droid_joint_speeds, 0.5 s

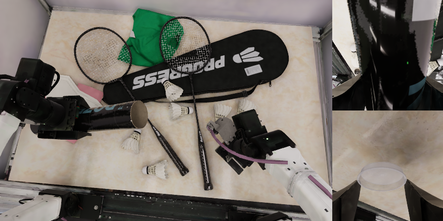R joints 22 86 47 -47 -1 -28, 204 -236 43, 3 5 -100, 77 -64 -1, 64. L joints -1 82 75 -81 8 -95, 247 248 180, 1 -13 -99, 100 8 0, 62. Camera 149 3 776, 25 3 -97, 10 -99 -1

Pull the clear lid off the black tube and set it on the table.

[0.00, 0.04, -0.07, 0.13, 0.00, 0.00, 0.73, 0.01, -0.01, 0.00, -0.01, 0.01, -0.01, 0.77]
